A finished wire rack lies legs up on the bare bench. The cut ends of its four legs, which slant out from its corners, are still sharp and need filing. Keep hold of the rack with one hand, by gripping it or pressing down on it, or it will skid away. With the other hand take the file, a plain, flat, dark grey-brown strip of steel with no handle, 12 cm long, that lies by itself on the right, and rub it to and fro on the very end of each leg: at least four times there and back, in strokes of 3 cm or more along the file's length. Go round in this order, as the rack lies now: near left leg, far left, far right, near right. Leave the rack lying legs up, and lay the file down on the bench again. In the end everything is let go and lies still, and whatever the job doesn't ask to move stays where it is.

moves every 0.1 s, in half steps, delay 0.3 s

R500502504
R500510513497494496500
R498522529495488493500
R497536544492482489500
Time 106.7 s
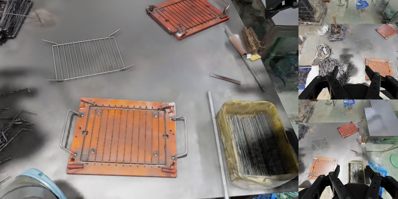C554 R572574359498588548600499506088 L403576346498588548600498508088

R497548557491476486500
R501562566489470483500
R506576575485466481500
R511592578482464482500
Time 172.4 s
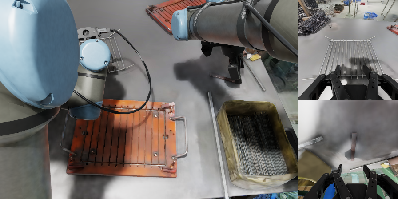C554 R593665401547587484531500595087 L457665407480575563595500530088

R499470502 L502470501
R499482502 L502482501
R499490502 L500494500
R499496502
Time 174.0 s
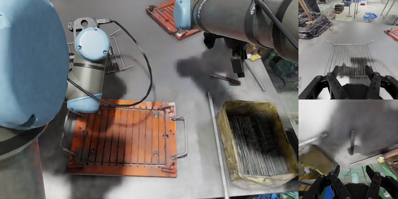C554 R593658401547587485531500595087 L457658407479575563595500530087

hold
hold
hold
hold
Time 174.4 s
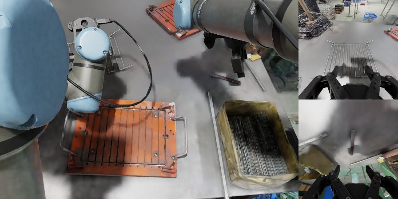C554 R593658401547587485531500595087 L457658407479575563595500530087

done
